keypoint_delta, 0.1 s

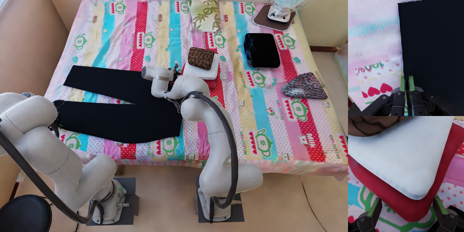R 85 1168 906, 74 60 32, 40 0 -92, 90. L -695 1162 520, 1 100 1, 25 -1 97, 10. Camera 1197, 2 89 46, 100 -2 0

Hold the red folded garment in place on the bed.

R497499498502500497498500505 L501502499496499490500499508
